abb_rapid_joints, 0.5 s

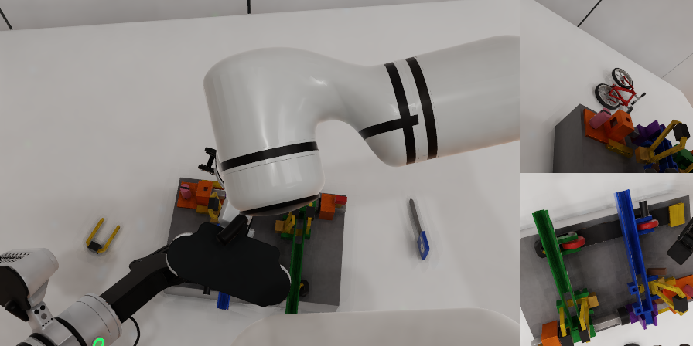R joints 92 100 -147 -83 62 77 -57, 363 29 162, 38 4 -93, 38 90 20, 17. L joints 18 -104 -61 -93 -104 28 -132, 309 93 97, 64 -65 -42, -26 -69 67, 10. Camera 87 33 753, 42 -4 -91, -10 -100 0
T_ROB_R: MoveAbsJ [91.6,99.9,-147.3,-82.6,62.2,77.0,-57.3], vmax, fine, tool0;
T_ROB_R: g_MoveTo 16.7;
T_ROB_L: MoveAbsJ [18.0,-104.2,-61.1,-93.1,-104.3,28.3,-132.1], vmax, fine, tool0;
T_ROB_L: g_MoveTo 10.3;

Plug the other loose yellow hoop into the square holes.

T_ROB_R: MoveAbsJ [78.0,94.7,-144.9,-80.8,59.8,65.4,-54.1], vmax, fine, tool0;
T_ROB_R: g_MoveTo 16.6;
T_ROB_L: MoveAbsJ [15.7,-89.1,-57.7,-103.0,-80.3,20.5,-152.8], vmax, fine, tool0;
T_ROB_L: g_MoveTo 38.7;
